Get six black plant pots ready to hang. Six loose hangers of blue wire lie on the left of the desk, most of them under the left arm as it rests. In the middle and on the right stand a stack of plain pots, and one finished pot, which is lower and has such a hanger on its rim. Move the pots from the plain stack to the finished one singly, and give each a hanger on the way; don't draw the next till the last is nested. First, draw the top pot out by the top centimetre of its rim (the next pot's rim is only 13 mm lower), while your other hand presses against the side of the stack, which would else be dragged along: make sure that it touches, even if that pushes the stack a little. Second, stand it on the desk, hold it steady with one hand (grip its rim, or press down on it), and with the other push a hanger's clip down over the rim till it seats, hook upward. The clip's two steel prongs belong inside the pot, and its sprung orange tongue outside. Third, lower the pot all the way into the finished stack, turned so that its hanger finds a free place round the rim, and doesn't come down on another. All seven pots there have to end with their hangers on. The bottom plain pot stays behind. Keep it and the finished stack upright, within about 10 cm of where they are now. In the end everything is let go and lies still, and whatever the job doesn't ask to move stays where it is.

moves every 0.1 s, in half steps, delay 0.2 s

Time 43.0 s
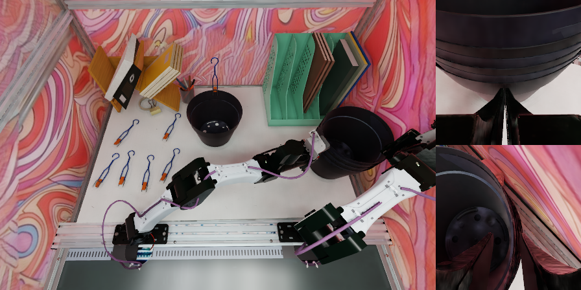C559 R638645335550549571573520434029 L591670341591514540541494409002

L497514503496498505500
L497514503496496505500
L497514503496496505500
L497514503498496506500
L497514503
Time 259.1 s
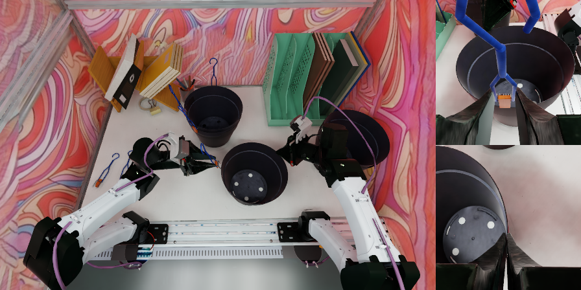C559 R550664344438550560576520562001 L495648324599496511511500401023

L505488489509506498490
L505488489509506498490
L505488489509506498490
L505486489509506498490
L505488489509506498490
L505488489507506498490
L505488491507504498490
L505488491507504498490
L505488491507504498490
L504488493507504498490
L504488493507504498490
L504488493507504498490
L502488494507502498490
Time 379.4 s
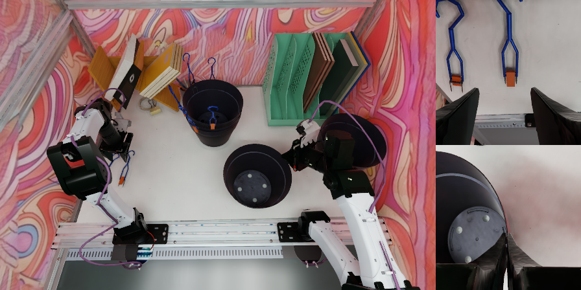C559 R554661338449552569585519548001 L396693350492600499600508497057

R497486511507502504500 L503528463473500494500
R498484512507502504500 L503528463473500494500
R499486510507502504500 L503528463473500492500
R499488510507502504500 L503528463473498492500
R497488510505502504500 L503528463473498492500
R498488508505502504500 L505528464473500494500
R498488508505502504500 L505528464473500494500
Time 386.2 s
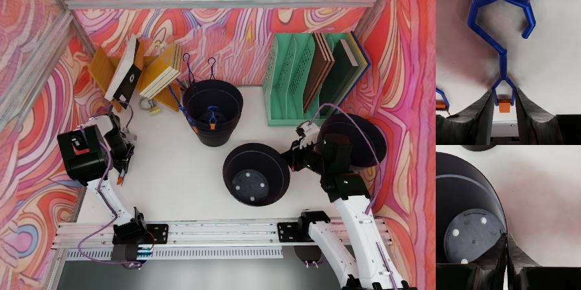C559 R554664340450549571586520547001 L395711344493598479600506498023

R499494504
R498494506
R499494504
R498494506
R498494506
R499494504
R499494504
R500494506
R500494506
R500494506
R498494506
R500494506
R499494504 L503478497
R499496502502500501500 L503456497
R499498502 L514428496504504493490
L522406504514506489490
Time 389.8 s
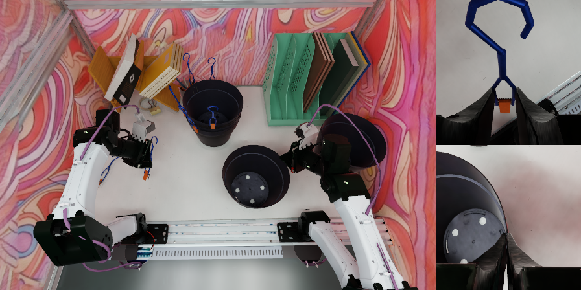C559 R553664339449550570586520548001 L439670334542584535585476453023

R501498502 L595422516558530461490
R501498502 L594418515558530459490
R501498502 L592416515558532459490
R501498502 L590412512558532459490
L589408508558534459490
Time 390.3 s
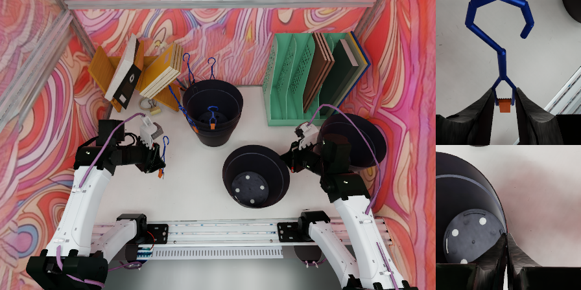C559 R553664339450550570586520547001 L453662331562565545572476435023

L588404505558536459490
L585402502560536459490
L582400499560536459490
L581398495560536459490
L580396490561538458490
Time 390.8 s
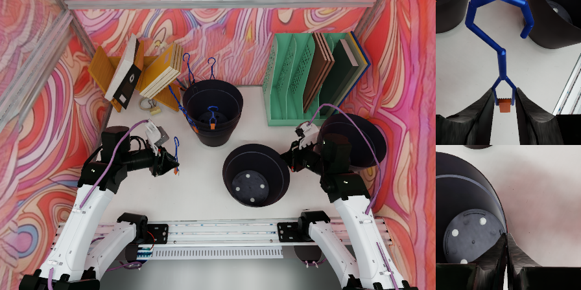C559 R554664340450549571586519547001 L466655328579541545556480420023

L577394487561538458490
L574396482561538458490
L571394479561538458490
L568398476560536459490
L564402473558536461490
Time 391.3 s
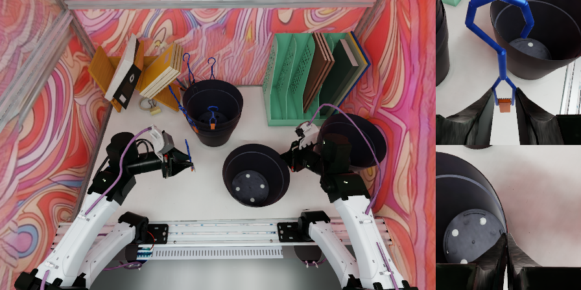C559 R554664340450549571586519547001 L479648325593516534536489407023

L562416475553534464490
L559430476548532466490
L552452480538526472490
L543464483530522478490
L533468489526516483490
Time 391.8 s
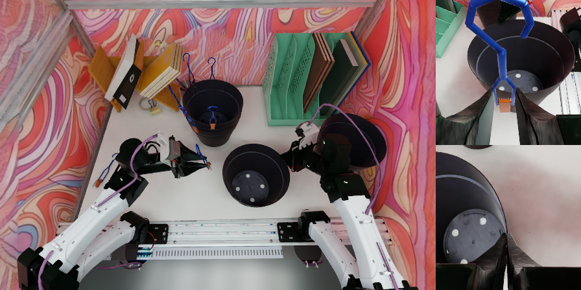C559 R554664340450549571586519547001 L490644321599498517517500401023

L523472492521512485490
L516474494518508489490
L509478497515506492490
L507476496513506491490
L507476496513506491490
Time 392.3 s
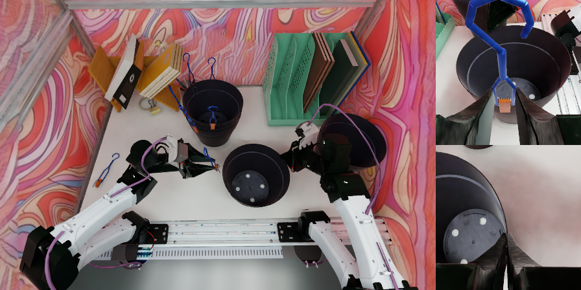C559 R553664339449549571586520548001 L494647321599496511511500401023

L507478496513506491490
L507478496513506491490
L508478494513506491490
L508478494513506491490
L508478494513506491490
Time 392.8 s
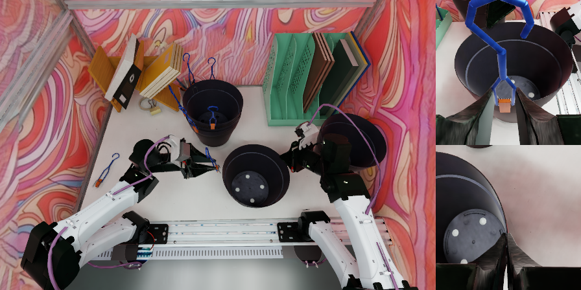C559 R553664339449550570586520548001 L495649322599498511511498401023

L507474496515506492490
L506470495515506492490
L506468493517504491490
L504466493517504491490
L504466493517504491490
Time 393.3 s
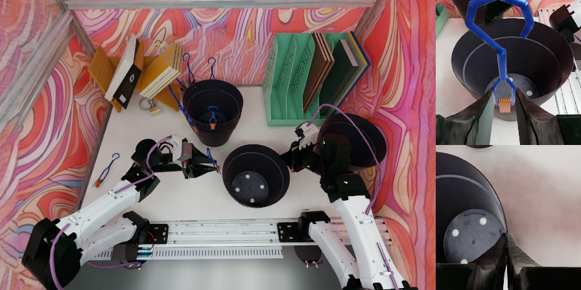C559 R553664339449549571586520548001 L495650322599499510510496401023

L504466495517504491490
L503466497517504491490
L503466497517504491490
L503466497517504491490
L503466497517504491490
L503466497517504491490
L503466497517504491490
L503470497515502492490
L502474499512502493490
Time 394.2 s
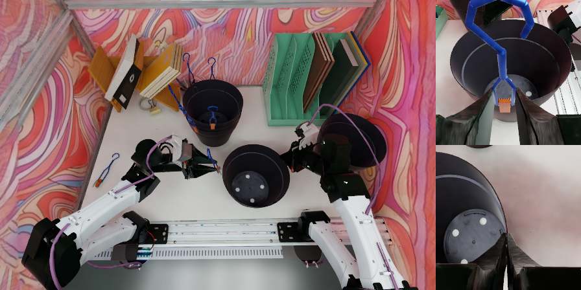C559 R553664339449549571586520548001 L496649321600498509509498400023

L502478499510500495490
L502480501510500495490
L502480501510500495490
L502480501510500495490
L502482501507500496490
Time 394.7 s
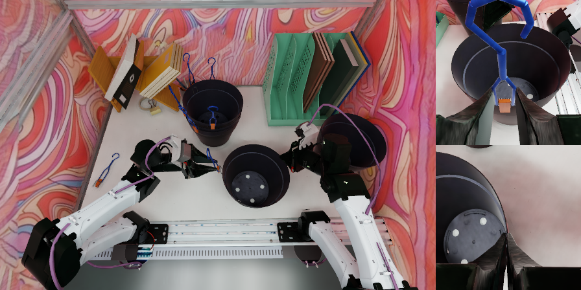C559 R553664339449549571586520548001 L496648321600496508508500400023

L500484500507500496490
L500484500507500496490
L502484501507500496490
L502484501507500496490
L502484501507500496490
L500484500507500496490
L500484500507500496490
L500486500507500496490
L500488500505500497490
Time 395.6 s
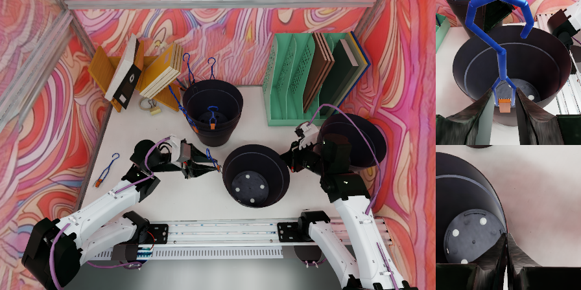C559 R553664339449549571586520548001 L496648321600496508508501400023

L500488500
L500488500
L500488500
L500488500
L500488500
L500478494507500496490
L497466489512500493490
L500468487511502493490
L501474490508502494490
L505486497
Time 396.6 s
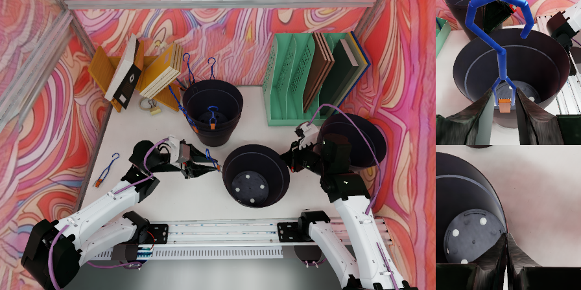C559 R553664339449549571586520548001 L496645319600493507507504400023

L506492500502502499490
L506494502
L505498504
L505496504
L505494504
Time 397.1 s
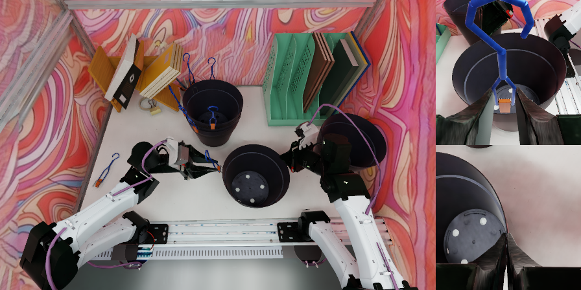C559 R553664339449549571586520548001 L496645319600493506506504400023

L503494503
L503494503
L503494503
L503494505
L503494505
L503494505
L503494505
L503494503
L501494502
L501494502
L501492502
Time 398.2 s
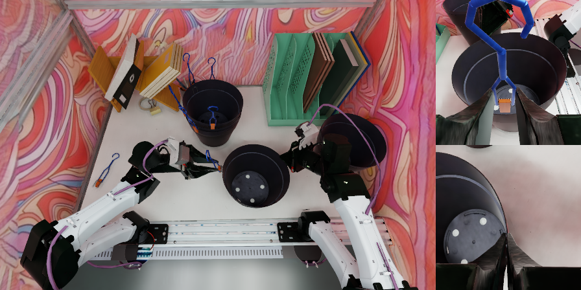C559 R553664339449550571586520548001 L496645319600493505506504400023

L501492502
L501494502
L501494502
L501494502
L501494502
L501494502
L501494502
L500494500
L500494500
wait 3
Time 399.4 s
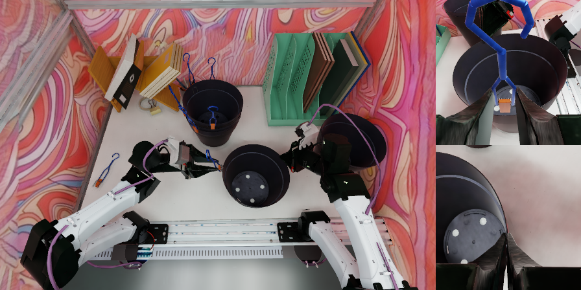C559 R553664339449550571586520547001 L497644319600492505506505400023

L501502498498500501490
L501508496
L501512498495500503490
L500518500494500505490
L501522504492500506490
L501526504492500506490
L503530505489500507490
L503528505489500507490
L503528505489500507490
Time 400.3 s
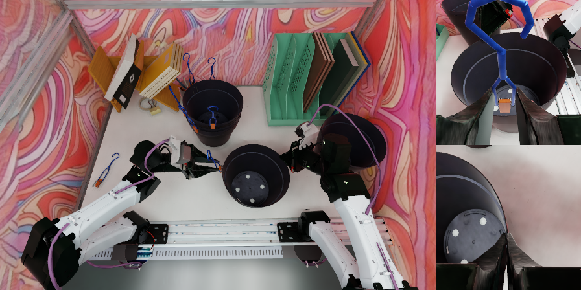C559 R553664339449550571586520547001 L497646319600494505505504400023

L503530503489500507490
L503530503489500507490
L506530502489500507490
L506534502489500509490
L508536502489502509490
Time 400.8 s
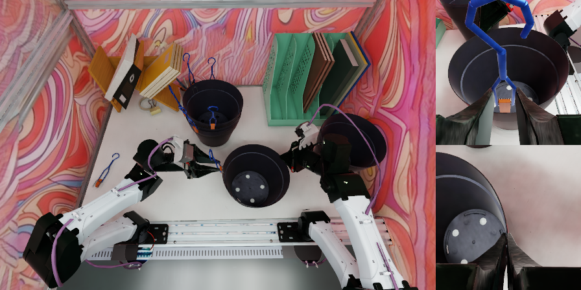C559 R553664339449550571586520547001 L498648320600496505505500400023

L505536504487502509490
L507536504487502509490
L503540503487500509490
L502548501484500512490
R496496499 L499568496478500517490
